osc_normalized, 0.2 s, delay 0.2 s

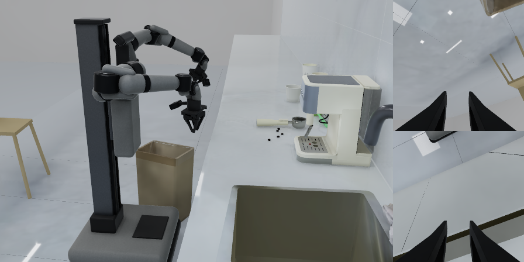R 322 -178 27, 1 10 -100, 41 91 10, 24. L 225 588 33, -48 26 -84, -69 -71 17, 23. Camera 484 -1691 573, -9 93 -34, 99 10 0

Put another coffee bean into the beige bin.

[0.027, 0.033, 0.089, 0.066, 0.004, -0.222, 0.45, 0.000, 0.000, 0.000, 0.000, 0.000, 0.000, 0.45]
